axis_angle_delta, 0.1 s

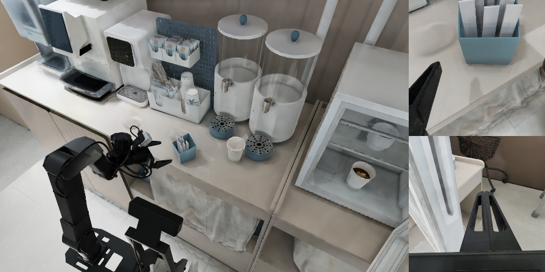R 59 -471 233, 42 -91 1, -91 -43 0, 0. L 392 245 81, 78 -53 -34, -56 -83 1, 100. Camera -127 -186 880, 61 29 -73, 43 -90 -1

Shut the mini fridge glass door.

right position: 1.4 -3.1 -0.1; rotation: 0.52 0.05 -0.85 0.5
left position: 0.0 0.0 0.0; gripper: 10.1
